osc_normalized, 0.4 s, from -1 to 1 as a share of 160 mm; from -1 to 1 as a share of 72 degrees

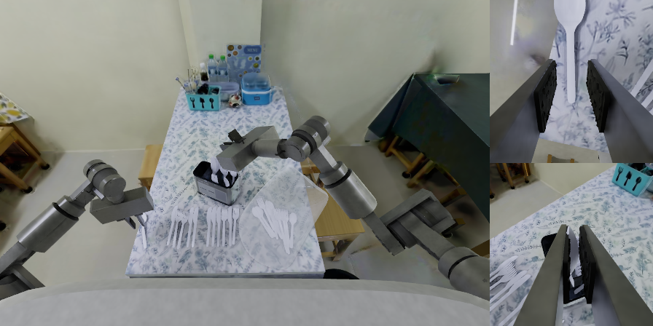R 601 67 327, 60 56 -58, 71 -70 5, 6. L 454 394 71, 1 -1 -100, 33 -94 1, 24. Base. Head 0 49. Camera 61 2 868, 66 0 -76, 0 -100 0

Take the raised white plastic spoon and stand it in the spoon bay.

[0.026, -0.020, -0.528, -0.001, 0.000, 0.001, 0.94, -0.006, 0.042, -0.222, 0.006, 0.013, 0.021, 0.49, 0.000, 0.000, 0.001, 0.000, 0.000]
